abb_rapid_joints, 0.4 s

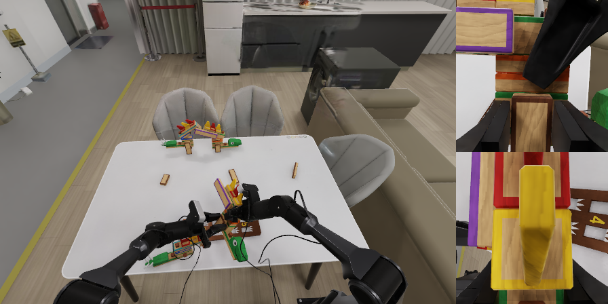R joints 33 85 -64 35 43 4, 275 -12 209, 24 62 -75, 24 -78 -58, 31. L joints -16 83 -36 80 -51 -56, 263 36 196, 30 -89 -34, -94 -34 8, 31. Camera -68 23 907, 69 -3 -72, -5 -100 0
T_ROB_R: MoveAbsJ [32.7,85.1,-63.9,34.9,42.7,4.3], vmax, fine, tool0;
T_ROB_R: g_MoveTo 31.2;
T_ROB_L: MoveAbsJ [-16.0,83.0,-36.0,80.2,-51.3,-55.6], vmax, fine, tool0;
T_ROB_L: g_MoveTo 30.9;

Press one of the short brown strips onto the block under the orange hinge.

T_ROB_R: MoveAbsJ [32.9,85.0,-64.0,33.9,42.7,5.3], vmax, fine, tool0;
T_ROB_R: g_MoveTo 0.0;
T_ROB_L: MoveAbsJ [-16.0,82.7,-35.9,80.2,-51.4,-55.6], vmax, fine, tool0;
T_ROB_L: g_MoveTo 51.3;
